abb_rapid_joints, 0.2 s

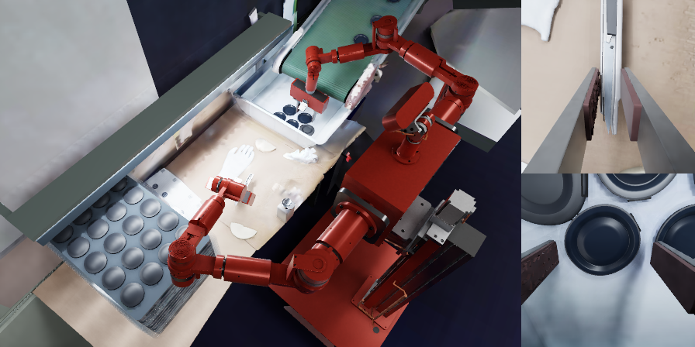R joints -4 78 -15 -55 89 75 -50, 499 -289 34, 8 -8 -99, 99 8 7, 77. L joints -5 55 22 -106 -89 46 1, 425 216 51, 13 -38 -91, -95 -32 0, 16. Camera -89 661 1281, 36 -40 -85, -74 -67 0
T_ROB_R: MoveAbsJ [-3.8,77.7,-15.1,-54.6,89.4,75.0,-50.4], vmax, fine, tool0;
T_ROB_R: g_MoveTo 76.6;
T_ROB_L: MoveAbsJ [-4.6,54.9,22.0,-106.4,-88.6,46.5,1.2], vmax, fine, tool0;
T_ROB_L: g_MoveTo 16.3;

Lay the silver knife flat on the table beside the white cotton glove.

T_ROB_R: g_MoveTo 76.3;
T_ROB_L: MoveAbsJ [-4.4,49.1,20.1,-108.2,-89.4,48.8,4.1], vmax, fine, tool0;
T_ROB_L: g_MoveTo 0.0;
